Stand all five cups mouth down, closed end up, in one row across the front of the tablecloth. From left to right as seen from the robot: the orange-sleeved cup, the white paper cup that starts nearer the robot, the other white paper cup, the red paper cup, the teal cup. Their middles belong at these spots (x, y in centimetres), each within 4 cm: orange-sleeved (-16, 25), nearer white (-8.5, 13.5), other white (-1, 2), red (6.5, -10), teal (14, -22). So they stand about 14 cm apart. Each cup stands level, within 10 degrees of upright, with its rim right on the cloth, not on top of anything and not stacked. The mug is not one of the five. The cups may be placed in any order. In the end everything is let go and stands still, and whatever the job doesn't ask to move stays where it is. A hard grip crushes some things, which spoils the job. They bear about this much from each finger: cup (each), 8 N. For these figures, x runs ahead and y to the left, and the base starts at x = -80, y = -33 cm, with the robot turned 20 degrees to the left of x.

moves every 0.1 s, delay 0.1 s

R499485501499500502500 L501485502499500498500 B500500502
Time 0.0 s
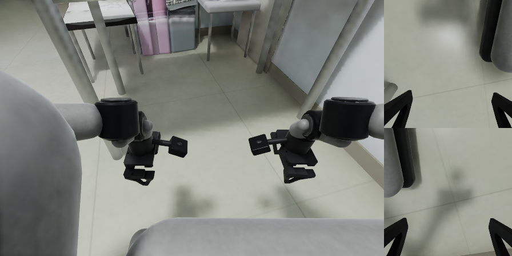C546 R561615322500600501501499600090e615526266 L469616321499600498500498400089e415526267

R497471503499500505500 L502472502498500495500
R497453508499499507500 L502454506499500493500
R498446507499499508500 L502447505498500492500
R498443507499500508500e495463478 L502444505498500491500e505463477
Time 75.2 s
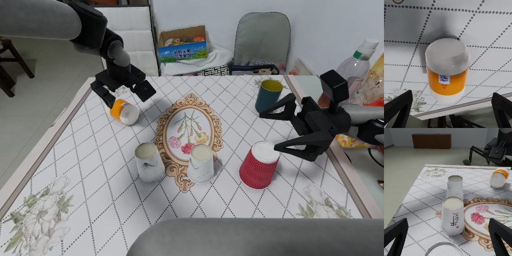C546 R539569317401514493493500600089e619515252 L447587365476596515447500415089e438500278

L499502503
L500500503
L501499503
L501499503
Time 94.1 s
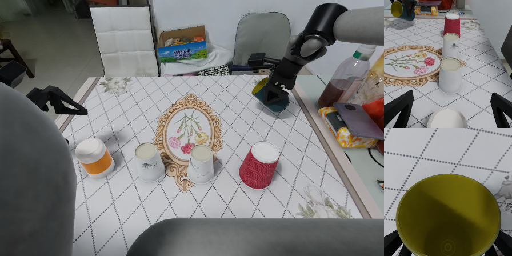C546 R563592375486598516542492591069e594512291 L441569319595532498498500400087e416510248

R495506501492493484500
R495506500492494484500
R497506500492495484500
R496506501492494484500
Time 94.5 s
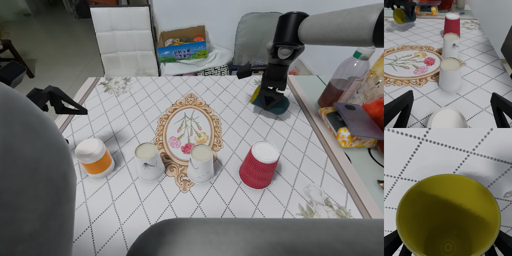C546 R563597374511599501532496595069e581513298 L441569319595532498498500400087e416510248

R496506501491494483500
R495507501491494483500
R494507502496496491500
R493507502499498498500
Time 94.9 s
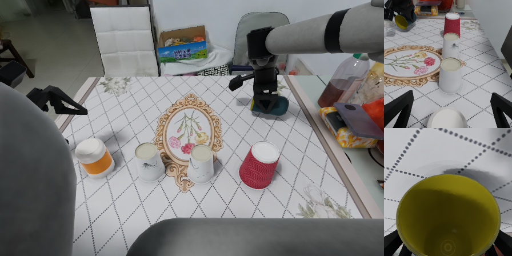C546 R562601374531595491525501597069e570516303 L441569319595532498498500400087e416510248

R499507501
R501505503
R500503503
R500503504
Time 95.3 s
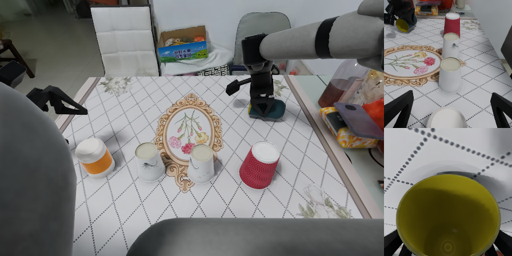C546 R562604373531595490525502597069e568517304 L441569319595532498498500400087e416510248

R499503503
R498503503
R498502504
R498500504502499500520
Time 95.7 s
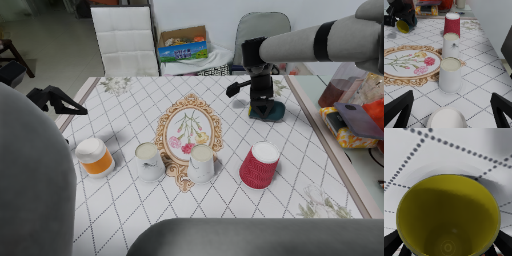C546 R562605374531595490525502597069e568518304 L441569319595532498498500400087e416510248

R498500503501499500520
R499499502501499500512
R498499502
R498498502
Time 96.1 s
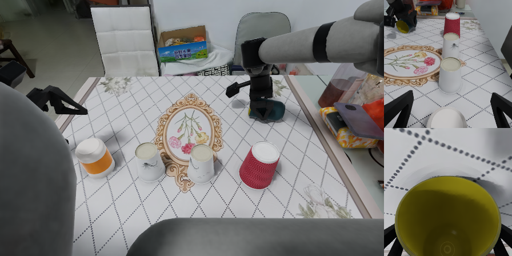C546 R562606374531595491525501597088e569519304 L441569319595532498498500400087e416510248

R499498502
R499498502
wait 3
R500499500501500505500
R501498500503500510500
R504497499503501515500
R508497499504502518500
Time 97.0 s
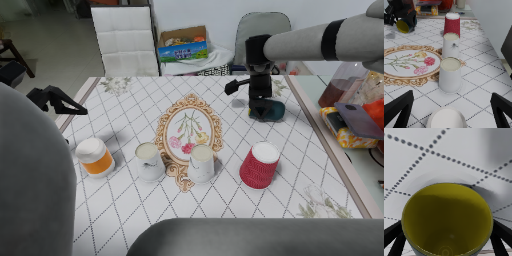C546 R560605375522597495523500597088e573518303 L441569319595532498498500400087e416510248

R507497499504501519500
R506499497504501519500
R506499497504501519500
R506499498504501519500
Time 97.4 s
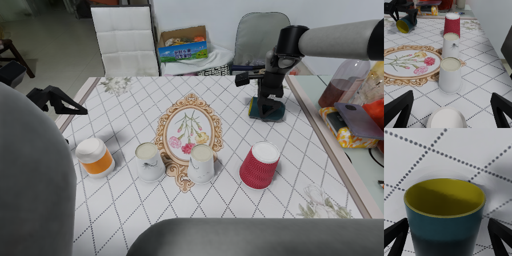C546 R561603375492600503523499597088e588517296 L441569319595532498498500400087e416510248

R506499498504501519500
R506499497503501519500
R505500497503501519500
R505500497504501519500
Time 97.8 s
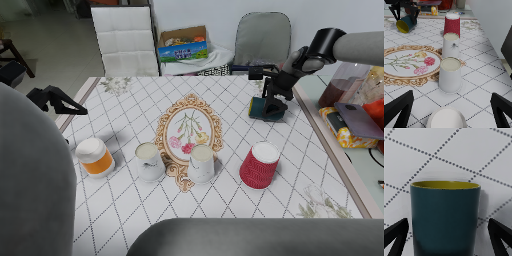C546 R562602375469595508524500597088e597520291 L441569319595532498498500400087e416510248

R505500497504501519500
R505500497504501519500
R505501498504501519500
R505502497504501519500
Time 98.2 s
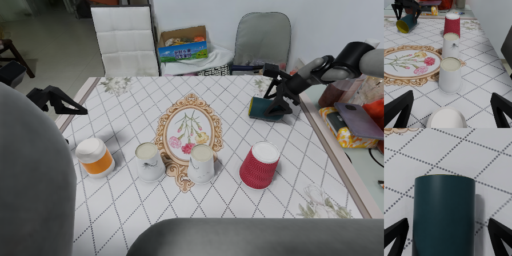C546 R562601375444582514524499597088e605524286 L441569319595532498498500400087e416510248

R505503496503501519500
R507503496503501519500
R505503496501500511500
R503504496499500503500
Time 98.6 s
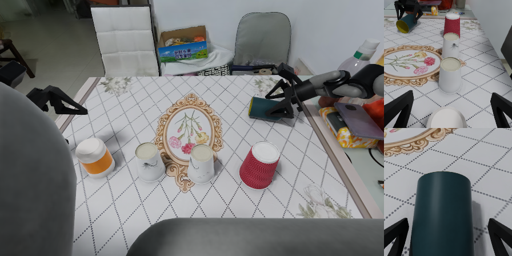C546 R564602374425563520526499597088e609531283 L441569319595532498498500400087e416510248

R500500498
R499498499
R499498499
R499498499
R499498499
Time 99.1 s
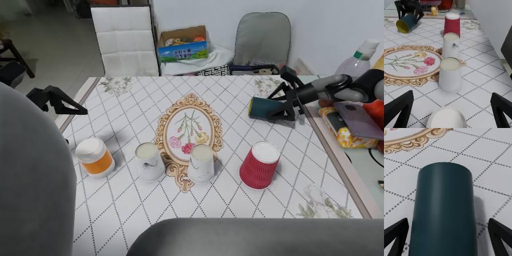C546 R564602374425564520526500597088e609531283 L441569319595532498498500400087e416510248

hold
hold
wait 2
R501505497500499500495
R501510495499499501495
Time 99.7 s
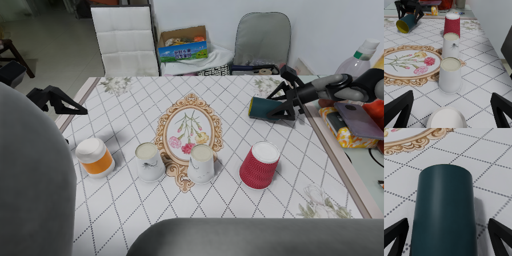C546 R564602374425563520525500597087e609531283 L441569319595532498498500400087e416510248

R500509496499499501495
R501508497
R499503499501500500495
R499501500501500500495
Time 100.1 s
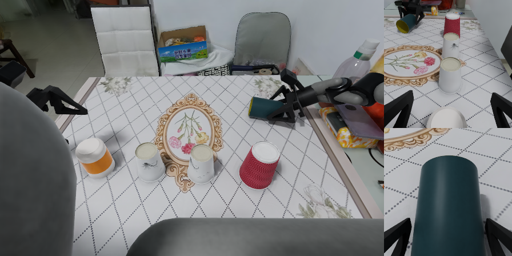C546 R565604373424563518525501597081e609532283 L441569319595532498498500400087e416510248

R500501500501500500495
R500501500500500500495
R500501500500500500495
R500501500500500500495
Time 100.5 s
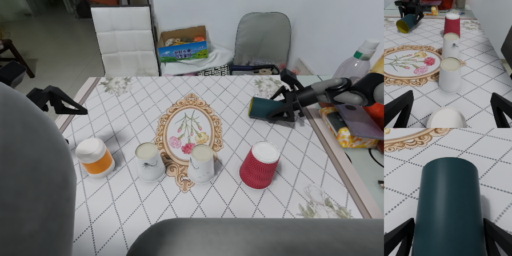C546 R564604373424563518525501597073e610533283 L441569319595532498498500400087e416510248

R500501500500500500495
R500500500500500500495
R500499500501500500495
R500499500500500500495
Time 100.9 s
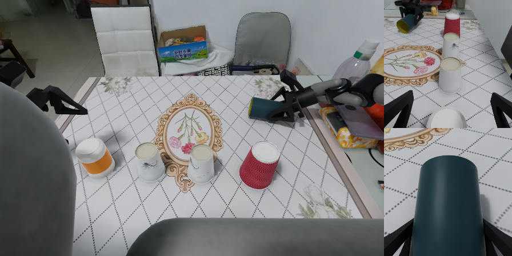C546 R564604373424563518524501597068e610533283 L441569319595532498498500400087e416510248

R501499501500500500495
R500499500500500500509
hold
hold
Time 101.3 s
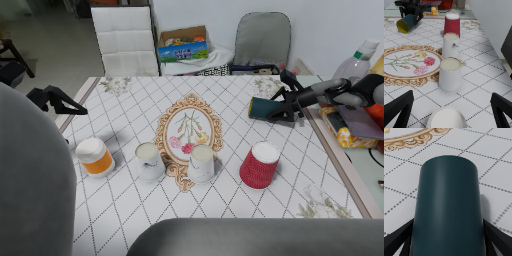C546 R564604373424562519525501597068e610532283 L441569319595532498498500400087e416510248

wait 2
R500494500
R500489500
R500477500
R502468501
R502476501
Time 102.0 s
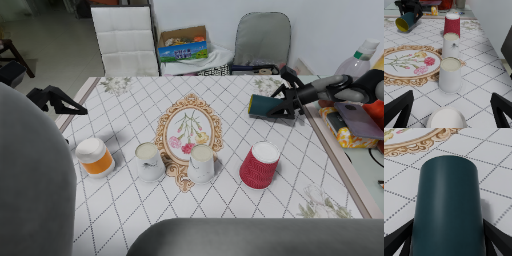C546 R564598373424562519524501597068e610530282 L441569319595532498498500400087e416510248

R501490500
hold
hold
hold
hold
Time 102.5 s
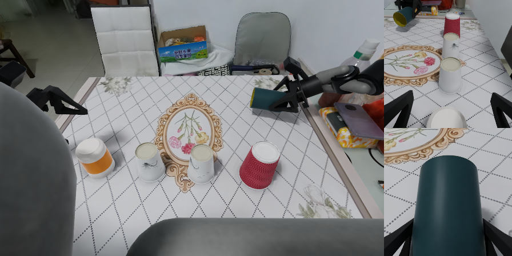C546 R564595373424563519524500597068e610528281 L441569319595532498498500400087e416510248

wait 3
R501492499497501495500
R501484497495503491500
R502473494495503486500
R504468491495504484500
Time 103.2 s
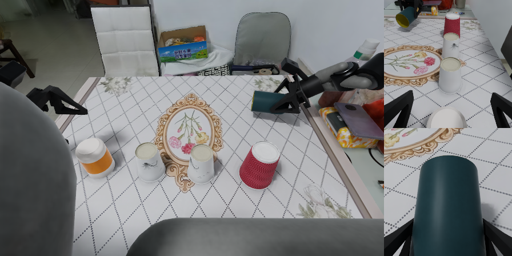C546 R564594370430570515527506596068e610524280 L441569319595532498498500400087e416510248

R507472486494505482500
R509477482493505482500
R509481480493504482500
R508482478494504483500
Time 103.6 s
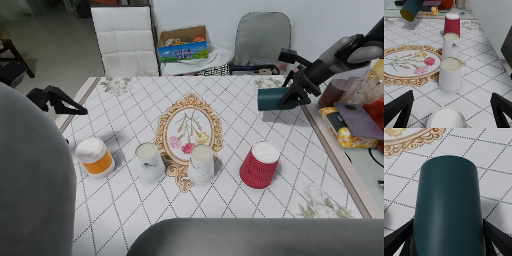C546 R567585361453588508536511593068e608511275 L441569319595532498498500400087e416510248

R507485476493504483500
R507487476493504483500
R508489476493504482500
R504491475492503483500
